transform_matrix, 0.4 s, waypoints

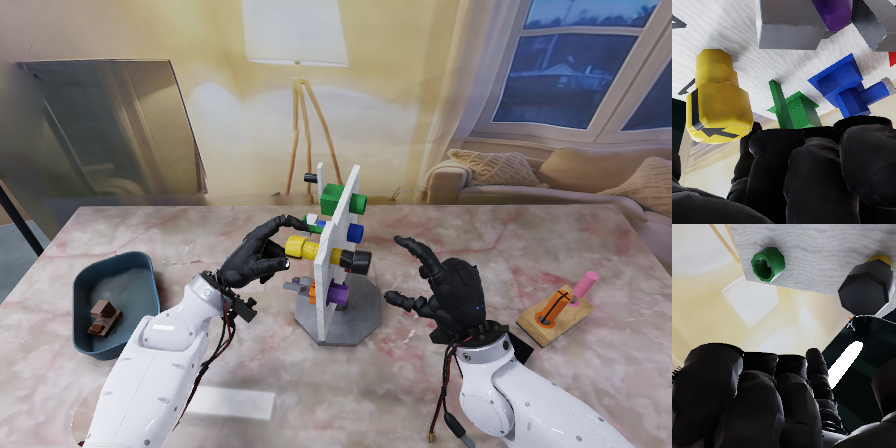R 447 -111 268, 25 97 2, -71 20 -68, 60, tips -33 -114 184, -29 -190 189, -18 -134 104, -4 -136 98, 14 -135 95. L 489 53 260, -24 -83 50, 97 -25 6, 58, tips -10 115 200, -4 190 189, 1 131 108, 14 131 99, 30 132 94. Camera 91 -13 720, 71 0 -71, 1 -100 0
right matrix: 0.659 -0.707 0.255 0.447 -0.158 0.201 0.967 -0.111 -0.735 -0.678 0.020 0.268; gripper: 0.060; thumb: -0.033 -0.114 0.184; index: -0.029 -0.190 0.189; middle: -0.018 -0.134 0.104; ring: -0.004 -0.136 0.098; little: 0.014 -0.135 0.095
left matrix: -0.078 0.967 -0.242 0.489 -0.497 -0.248 -0.831 0.053 -0.864 0.056 0.500 0.260; gripper: 0.058; thumb: -0.010 0.115 0.200; index: -0.004 0.190 0.189; middle: 0.001 0.131 0.108; ring: 0.014 0.131 0.099; little: 0.030 0.132 0.094

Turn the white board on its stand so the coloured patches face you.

right matrix: 0.658 -0.706 0.262 0.447 -0.167 0.203 0.965 -0.176 -0.735 -0.678 0.015 0.267; gripper: 0.061; thumb: -0.032 -0.115 0.184; index: -0.028 -0.189 0.189
left matrix: -0.073 0.969 -0.234 0.491 -0.506 -0.238 -0.829 0.059 -0.859 0.058 0.508 0.261; gripper: 0.061; thumb: -0.011 0.114 0.201
